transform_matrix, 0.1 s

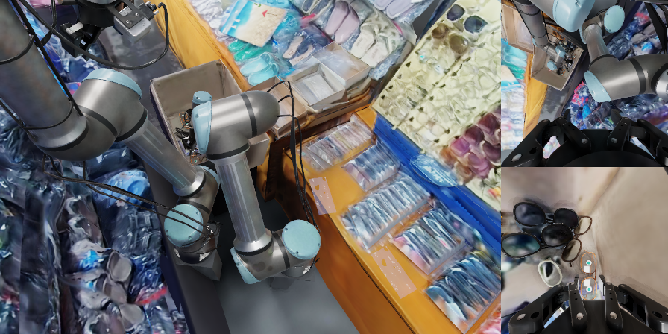R 442 295 -62, -23 22 -95, -36 88 29, 44. L 212 305 678, 28 47 -83, -89 45 -5, 88. Camera -251 -60 1032, 51 6 -86, 12 -99 0
right matrix: -0.902 -0.363 -0.235 0.442 -0.412 0.885 0.217 0.295 0.129 0.292 -0.948 -0.062; gripper: 0.044
left matrix: -0.350 -0.892 0.284 0.212 -0.758 0.449 0.474 0.305 -0.550 -0.049 -0.833 0.678; gripper: 0.088

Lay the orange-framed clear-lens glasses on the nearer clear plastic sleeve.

right matrix: -0.900 -0.363 -0.239 0.439 -0.414 0.884 0.216 0.297 0.133 0.293 -0.947 -0.071
left matrix: -0.351 -0.892 0.285 0.212 -0.758 0.449 0.474 0.305 -0.550 -0.050 -0.834 0.678
